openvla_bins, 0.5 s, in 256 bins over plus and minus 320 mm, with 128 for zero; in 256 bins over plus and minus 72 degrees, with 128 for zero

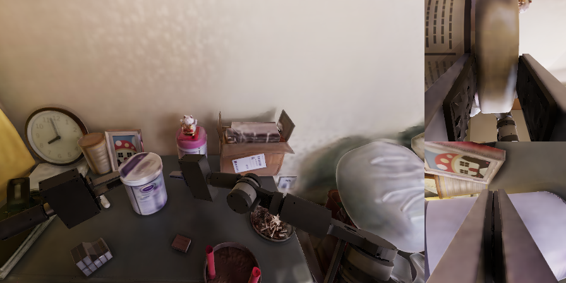R -140 122 675, -83 2 56, 29 88 39, 0. L -296 116 571, 77 -37 53, 0 -82 -57, 24. Base. Camera 583, 0 -83 -56

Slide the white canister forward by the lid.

128 128 128 128 128 128 0 127 128 129 129 129 127 107 128 128 128
